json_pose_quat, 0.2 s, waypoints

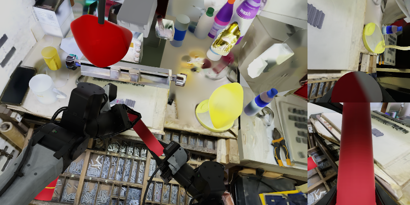R 335 12 134, 50 83 -25, 86 -48 14, 35. L 380 105 194, 61 -54 -58, 21 -59 78, 35. Camera 143 50 732, 50 2 -87, 26 -96 13
{"right": {"position": [0.335, 0.012, 0.134], "rotation": [0.262, -0.659, -0.436, -0.555], "gripper": 0.035}, "left": {"position": [0.380, 0.105, 0.194], "rotation": [0.386, 0.857, 0.235, 0.248], "gripper": 0.035}}

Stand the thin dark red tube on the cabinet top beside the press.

{"right": {"position": [0.326, 0.005, 0.134], "rotation": [0.260, -0.659, -0.433, -0.557], "gripper": 0.074}, "left": {"rotation": [0.384, 0.856, 0.234, 0.254], "gripper": 0.028}}
